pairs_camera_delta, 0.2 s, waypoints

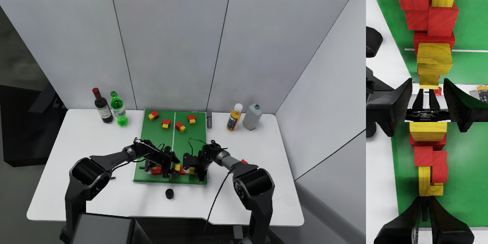R 64 234 1032, -22 56 80, 4 -81 58, 11. L -29 207 1005, 59 48 65, 3 -82 57, 50. Camera 1027, 3 -57 -82

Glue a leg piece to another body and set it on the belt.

R: position x=+3 y=+0 z=+1 rotation rx=-0.2 ry=+0.6 rz=-0.5 grip=+22 | L: position x=-3 y=+0 z=+3 rotation rx=+0.6 ry=-0.6 rz=+0.3 grip=+1
